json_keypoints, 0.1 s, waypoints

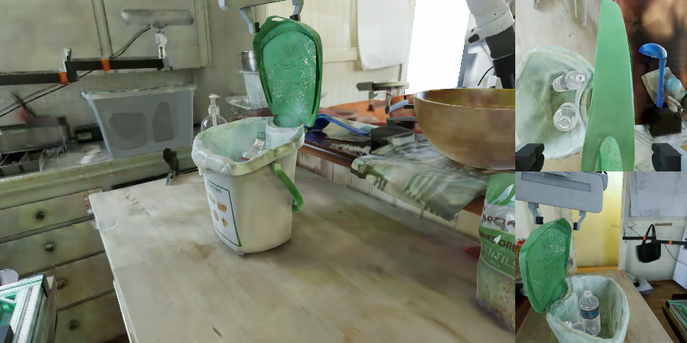R 613 100 435, 16 0 -99, 99 0 16, 77. Camera 295 -513 383, 37 86 -35, 91 -41 -4
{"arm": {"points": [594.1, 99.9, 553.5, 565.2, 99.8, 427.4, 660.7, 99.9, 442.7]}}

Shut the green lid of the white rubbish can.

{"arm": {"points": [472.6, 109.0, 519.3, 477.9, 99.1, 390.2, 566.9, 99.0, 431.0]}}
